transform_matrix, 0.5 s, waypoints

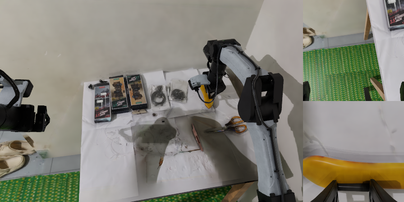R 486 -267 43, -1 0 -100, 100 8 -1, 35. L 277 356 246, 50 0 -87, -8 -100 -4, 97. Camera -75 41 742, 61 -6 -79, -9 -100 0
right matrix: -0.077 0.997 -0.015 0.486 0.997 0.077 0.000 -0.267 0.001 -0.015 -1.000 0.043; gripper: 0.035
left matrix: 0.864 -0.082 0.496 0.277 -0.093 -0.996 -0.003 0.356 0.494 -0.043 -0.868 0.246; gripper: 0.097

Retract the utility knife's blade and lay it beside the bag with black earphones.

right matrix: -0.081 0.997 -0.013 0.485 0.997 0.081 -0.002 -0.272 -0.001 -0.013 -1.000 0.033; gripper: 0.000
left matrix: 0.865 -0.080 0.496 0.277 -0.092 -0.996 -0.001 0.356 0.494 -0.044 -0.868 0.247; gripper: 0.098
